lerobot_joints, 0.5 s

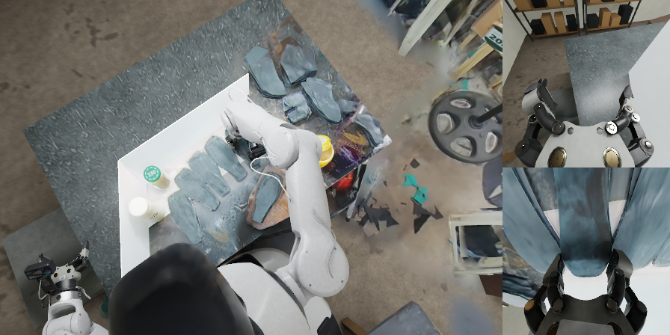R joints 10 -62 -59 -55 -128 -11 -45, 493 -345 18, 0 0 -100, 7 100 0, 83. L joints 96 -83 -115 -113 68 -36 -30, 456 334 208, 92 -27 -28, -29 -96 -1, 121. Camera 121 -144 1259, 20 -14 -97, -57 -82 0
{"right_j1.pos": 10.0, "right_j2.pos": -61.7, "right_j3.pos": -59.3, "right_j4.pos": -55.0, "right_j5.pos": -128.4, "right_j6.pos": -10.7, "right_j7.pos": -44.8, "right_grip.pos": 69, "left_j1.pos": 95.8, "left_j2.pos": -83.3, "left_j3.pos": -115.3, "left_j4.pos": -112.8, "left_j5.pos": 68.0, "left_j6.pos": -36.5, "left_j7.pos": -30.3, "left_grip.pos": 100}

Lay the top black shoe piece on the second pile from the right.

{"right_j1.pos": 9.9, "right_j2.pos": -61.8, "right_j3.pos": -59.3, "right_j4.pos": -55.0, "right_j5.pos": -128.3, "right_j6.pos": -10.8, "right_j7.pos": -44.7, "right_grip.pos": 81, "left_j1.pos": 95.8, "left_j2.pos": -83.3, "left_j3.pos": -115.3, "left_j4.pos": -112.8, "left_j5.pos": 68.0, "left_j6.pos": -36.5, "left_j7.pos": -30.3, "left_grip.pos": 100}
